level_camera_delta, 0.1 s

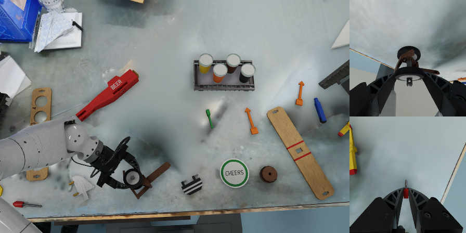R 636 995 162, 23 97 13, 50 0 -87, 9. L -140 963 135, 60 71 -36, 50 1 87, 64. Camera 1026, 0 94 34, 100 0 0

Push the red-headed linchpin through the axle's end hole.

R500493502500500500491 L500500500500500500459
